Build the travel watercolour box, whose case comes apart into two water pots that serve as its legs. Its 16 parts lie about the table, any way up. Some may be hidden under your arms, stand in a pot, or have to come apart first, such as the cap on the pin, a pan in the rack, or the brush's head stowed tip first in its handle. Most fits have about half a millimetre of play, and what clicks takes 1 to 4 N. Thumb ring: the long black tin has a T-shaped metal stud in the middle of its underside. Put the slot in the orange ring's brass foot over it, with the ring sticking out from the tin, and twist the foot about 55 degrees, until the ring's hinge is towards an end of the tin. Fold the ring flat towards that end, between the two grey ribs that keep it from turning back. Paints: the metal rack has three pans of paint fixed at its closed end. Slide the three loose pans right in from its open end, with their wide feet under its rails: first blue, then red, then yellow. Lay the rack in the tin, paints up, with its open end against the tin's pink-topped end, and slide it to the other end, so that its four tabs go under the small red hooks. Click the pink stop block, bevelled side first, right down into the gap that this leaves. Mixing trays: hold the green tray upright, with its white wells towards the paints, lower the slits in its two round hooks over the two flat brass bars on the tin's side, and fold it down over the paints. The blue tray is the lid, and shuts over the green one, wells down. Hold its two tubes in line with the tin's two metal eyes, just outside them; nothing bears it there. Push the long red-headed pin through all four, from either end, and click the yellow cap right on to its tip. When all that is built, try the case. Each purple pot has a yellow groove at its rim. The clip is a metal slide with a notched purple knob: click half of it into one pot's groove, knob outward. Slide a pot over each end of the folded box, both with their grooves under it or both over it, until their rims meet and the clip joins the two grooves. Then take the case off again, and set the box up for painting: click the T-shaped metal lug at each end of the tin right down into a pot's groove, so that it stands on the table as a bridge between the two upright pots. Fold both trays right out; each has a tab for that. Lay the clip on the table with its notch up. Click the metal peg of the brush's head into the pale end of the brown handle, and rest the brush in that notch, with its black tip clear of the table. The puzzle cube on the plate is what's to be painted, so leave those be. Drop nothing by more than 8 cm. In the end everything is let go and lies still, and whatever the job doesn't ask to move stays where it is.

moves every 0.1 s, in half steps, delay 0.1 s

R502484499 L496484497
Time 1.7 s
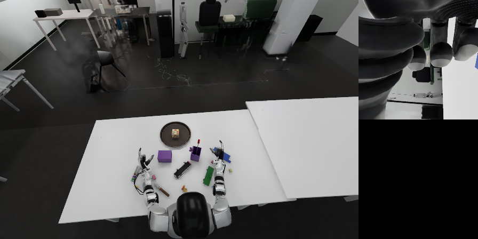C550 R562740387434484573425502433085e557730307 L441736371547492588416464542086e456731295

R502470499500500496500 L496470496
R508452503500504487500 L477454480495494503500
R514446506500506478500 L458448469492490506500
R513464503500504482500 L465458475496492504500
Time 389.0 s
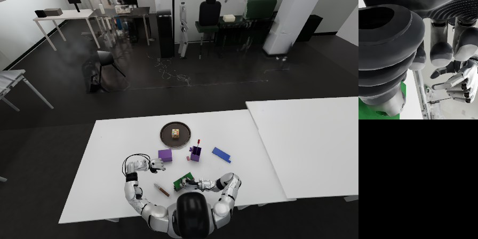C550 R503747329447532579584511553019e569707315 L465737339501600499595499531033e438705298

R514514484509478500490
R515514486509478500490
R515514486509480500490
R514514488509482500490
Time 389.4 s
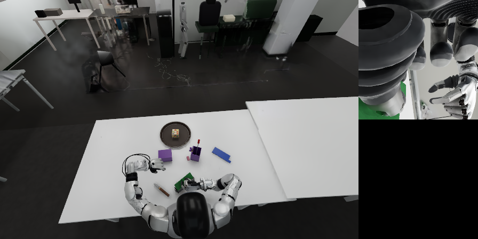C550 R504746327436524573577510563019e569709314 L465737339501600499595499531033e438705298

R514516488507482501490
R515516490507484501490
R513514491507486501490
R514514493507486501490
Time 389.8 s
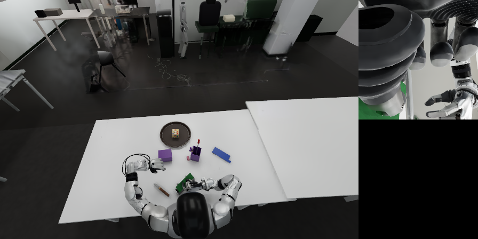C550 R506746325428517567569510572019e570711313 L465737339501600499595499531033e438705298

R515516495507486501490
R515516495505488502490
R514516497505490502490
R514516497505490502490
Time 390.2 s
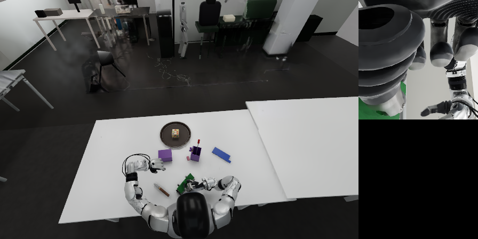C550 R507747324422510562562509578019e569713312 L465737339501600499595499531033e438705298

R514516497505492502490
R514516497504494500490
R514516497504494500490
R513516500504494500490
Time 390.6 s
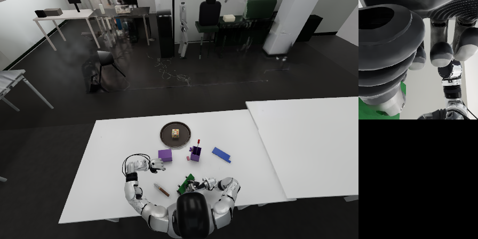C550 R509747323418503558558509581019e569716311 L465737339501600499595499531033e438705298

R513516500504494500490
R512516501
R510514502
R508514503499502494490
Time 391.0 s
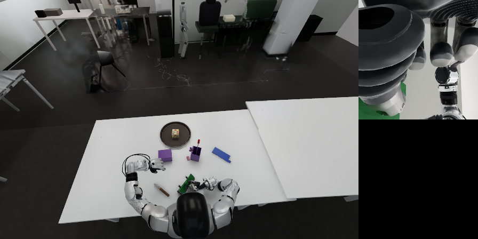C550 R510747322416498555554508584019e569718310 L465737339501600499595499531033e438705298

R507514501498502492490
R508514503498502492490
R507514501496502493490
R506512504497502495490
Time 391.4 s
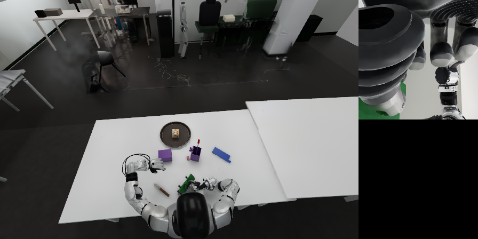C550 R510747322416498555554508584019e569719310 L465737339501600499595499531033e438705298

R505512502499502494490
R505510502499502494490
R504510503497502495490
R504510504497502495490
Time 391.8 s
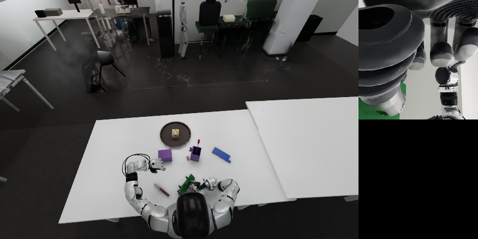C550 R510747322416498554554508584019e569719310 L465737339501600499595499531033e438705298

R504510503497502495490
R504510503
R504510503
R504510503
R504510503
R504510503
R500508509498502496490
R497506513500502500490
R496506520499506498490
R495506525497512499490
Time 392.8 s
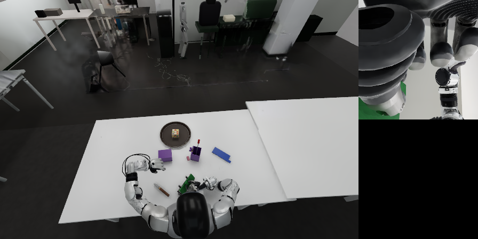C550 R510747322416497553553507584019e568719310 L465737339501600499595499531033e438705298

R494506528496516497490
R494506532496518497490
R494508532496518496490
R494506532496518497490
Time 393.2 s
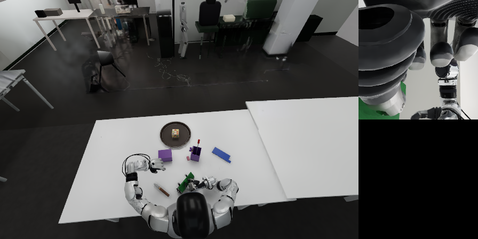C550 R509747326419497558558508581019e567719311 L465737339501600499595499531033e438705298

R493506535496520496490
R493506535497522495490
R492508533497522495490
R492508529498520496490
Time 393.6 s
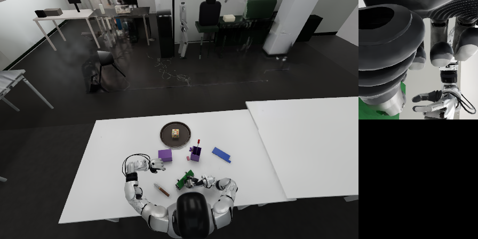C550 R507747331426497567566509574019e566719311 L465737339501600499595499531033e438705298

R491508531498520496490
R491508531497520495490
R491508531497522495490
R493510530496522496490
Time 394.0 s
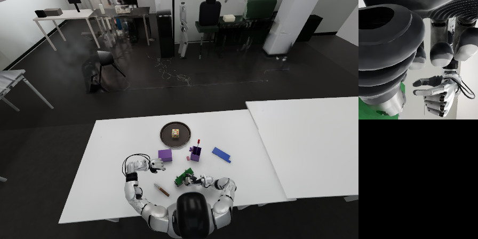C550 R505747335433497574574509567019e565719312 L465737339501600499595499531033e438705298

R493510530496522496490
R493510530495522494490
R493512530496522493490
R494512528496522493490
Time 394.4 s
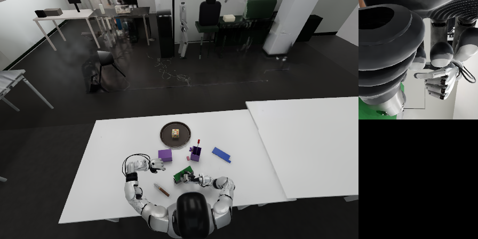C550 R503746340443498582581510557019e563719313 L465737339501600499595499531033e438705298

R495514525496520493490
R496514524496518493490
R497514517497514495490
R497512513497510495490
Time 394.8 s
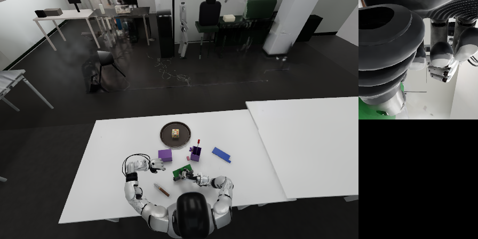C550 R502746345453499588588511546019e561719314 L465737339501600499595499531033e438705298

R496510511497510495490
R495508509497508495490e485494510
R493508512497510495490e482494509
R493510512496510497490
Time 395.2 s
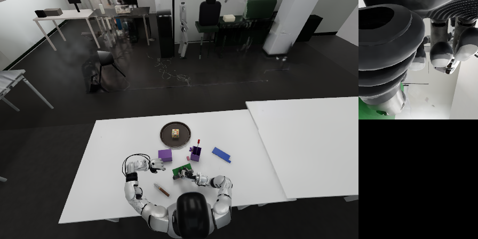C550 R501747347459500591591510541019e559719315 L465737339501600499595499531033e438705298

R495508509496510497490
R498508505498506496490
R498508501
R500508500
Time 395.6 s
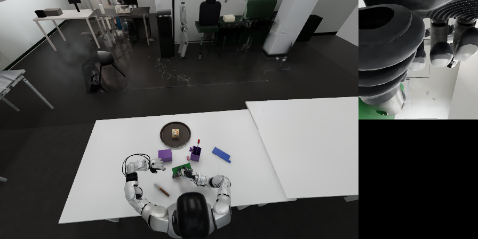C550 R501747348463501593592511537019e558719315 L465737339501600499595499531033e438705298

R500508500
R499508498
R499508498
R499508498
R499508498
R499508498
R500506500
R499506498
R499508498
R499508498
R499506498499496498490
R500506496500492500490
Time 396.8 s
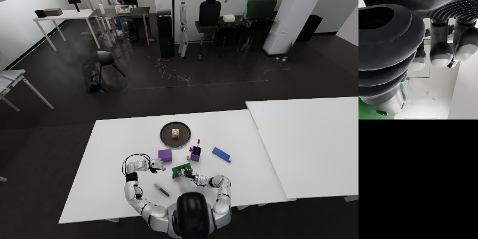C550 R501747349463501593592510537019e558719315 L465737339501600499595499531033e438705298

R501506493500492500490
R502506490497492499490
R502506486497490499490
R503506483497490499490
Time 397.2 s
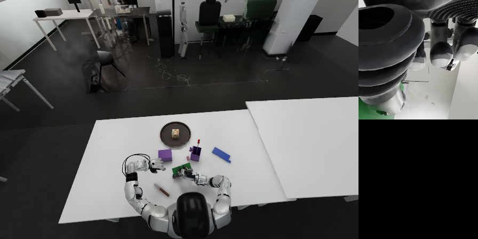C550 R501747348460500591591510540019e558719315 L465737339501600499595499531033e438705298

R503504483498488501490
R502506481498488501490
R502506481498488501490
R502506481499488498490
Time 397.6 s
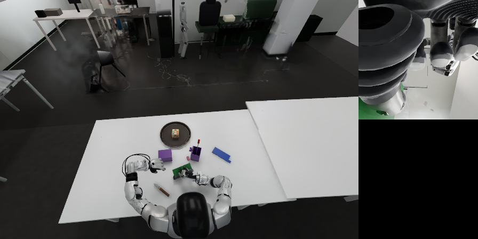C550 R502746347455499589589510545019e559719315 L465737339501600499595499531033e438705298

R502506481499488498490
R502508481499490498490
R505508482500490500490
R504508480500488500490
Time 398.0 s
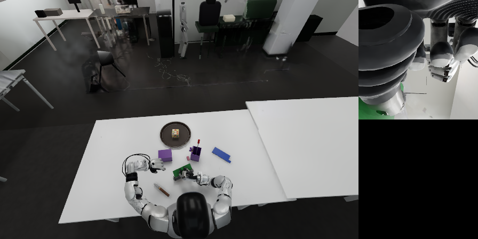C550 R502746345451497587587510549019e560719314 L465737339501600499595499531033e438705298

R504508480500488500490
R505510482499488498490
R505510482499488498490
R505512484500490500490
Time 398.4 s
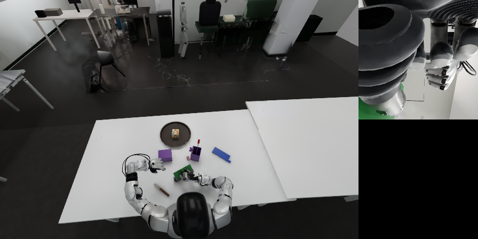C550 R503746343446496584583509555019e561720314 L465737339501600499595499531033e438705298

R505512484500490500490
R505510487500490500490
R505510488500490500490
R505510488500492500490
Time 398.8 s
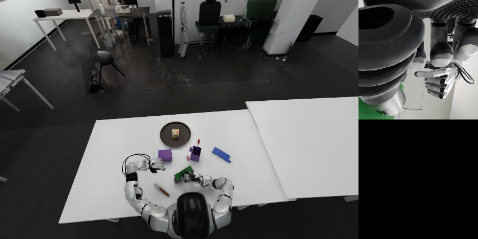C550 R504747340440494580580509560019e562721312 L465737339501600499595499531033e438705298

R506508490501492502490
R504484494510492511490
R501482497509494509490
R498480501508498507490
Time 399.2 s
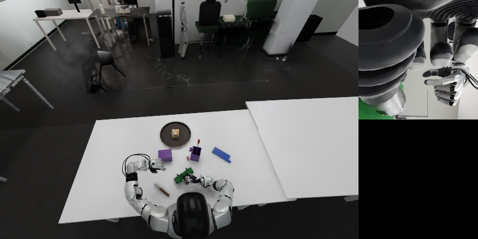C550 R506751338437498578577508563019e562723311 L465737339501600499595499531033e438705298

R498482501506498508490e504502496
R497482499506498508490e504502496
R496480502506498508490
R496480500507498505490
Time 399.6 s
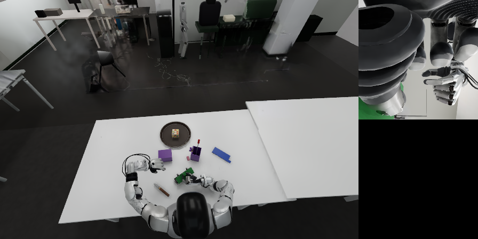C550 R506752338437497578577509563019e563724310 L465737339501600499595499531033e438705298

R496482502507498505490
R497486499504498504490
R497492499
R498496501
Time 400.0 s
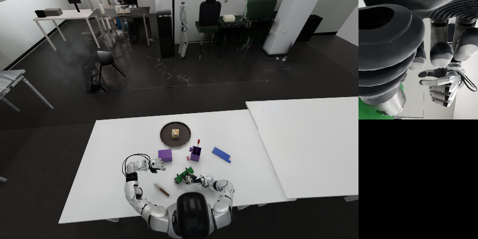C550 R506750338437494577577508564019e563724310 L465737339501600499595499531033e438705298

hold
hold
hold
hold
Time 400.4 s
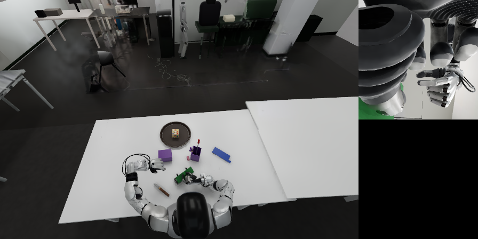C550 R506749338436493577576508564019e563723310 L465737339501600499595499531033e438705298

R501504497494500496490
R501508497489498492490
R502514495483498488490
R501518493481498485490
R501518493479498486490
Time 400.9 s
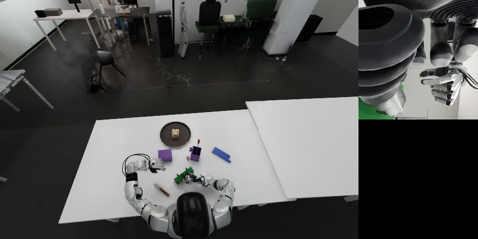C550 R506750338436501577577509564019e564722311 L465737339501600499595499531033e438705298

R499518494479498486490
R498516496479498486490
R498512501479500486490
R496508504480508487490
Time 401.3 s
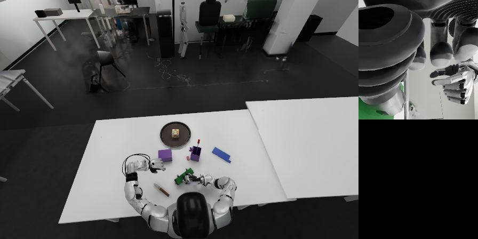C550 R506752338435514575576509564019e565718313 L465737339501600499595499531033e438705298

R495508507481516489490
R494506510481522489490
R492506511484526490490
R492506511487528491490
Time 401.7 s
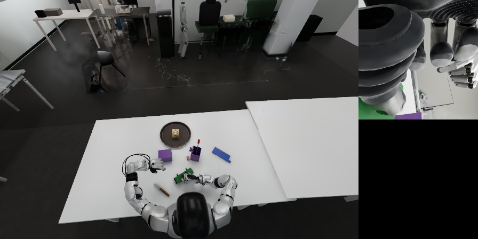C550 R504753340445526579583511555019e565714315 L465737339501600499595499531033e438705298

R491506509488528493490
R490504512488526495490
R490504512489526496490
R490504512489524496490
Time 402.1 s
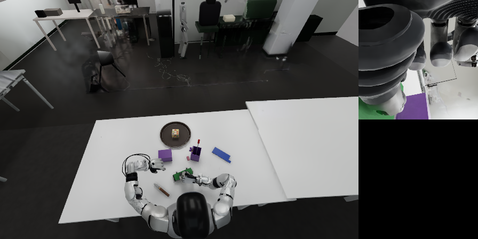C550 R503753342460534585592512538019e564713316 L465737339501600499595499531033e438705298

R492504511489524496490
R494502510489520496490
R495502509492516497490
R496502506495510498490
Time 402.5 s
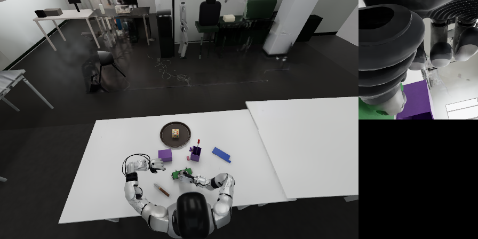C550 R501754344472539587596512526019e562712317 L465737339501600499595499531033e438705298

R499502503497506499490
R501498502497502499514
R501496502497502499511
R502490499499502498505
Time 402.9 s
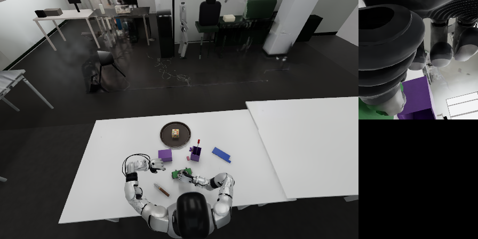C550 R501754344474541588597512523021e562712317 L465737339501600499595499531033e438705298

R502484495
R502476490
R501472484
R500470482
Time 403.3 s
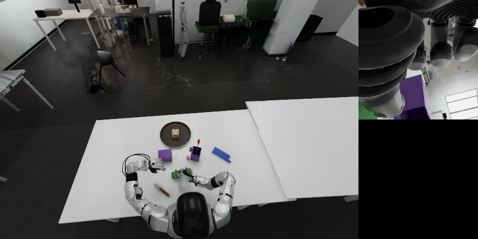C550 R502750345476541588597512521023e562709318 L465737339501600499595499531033e438705298

R500468482
R500480487
R500492491
R499500494
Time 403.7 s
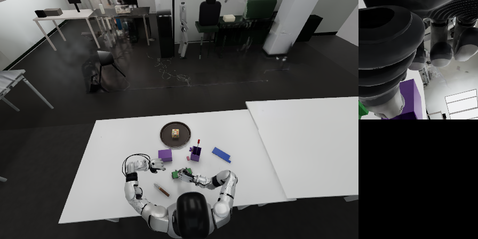C550 R502745343476541588597512521023e564705318 L465737339501600499595499531033e438705298

R500500496
hold
hold
hold
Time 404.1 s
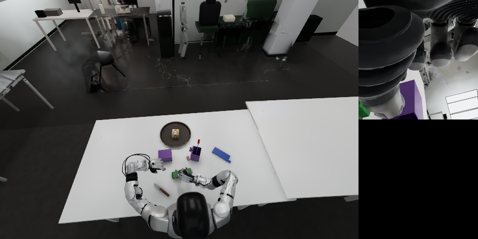C550 R502745342476541588597511521023e564705318 L465737339501600499595499531033e438705298

hold
hold
hold
R501486497500500500540 L497498508502494499500
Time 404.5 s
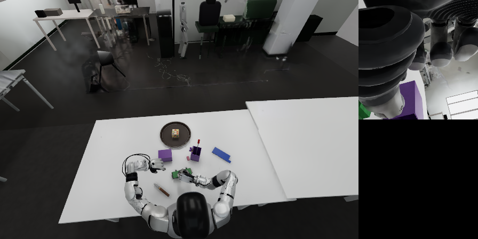C550 R502745342476541588597511522023e564704318 L465737339501600499595499531033e438705298

R502470495500500500540 L494496519502488499500
R502462508494504496533 L493494530504480500500
R501464524486508494518 L489494537504474500500
R503488552478516491508 L491492531504478500500
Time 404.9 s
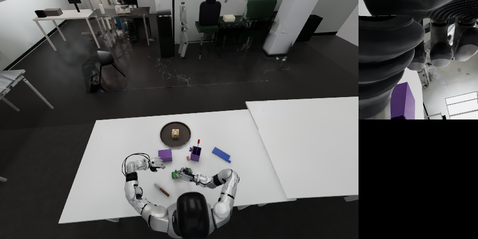C550 R502739343477541588597509521073e565700318 L464736342502600501592498539033e438705298

R505508569475520490500 L494492523504484500500
R505516569479518488500 L497494517504488500500
R506522571482518491500 L501494511504494498500
R505530573483516493500 L500496504
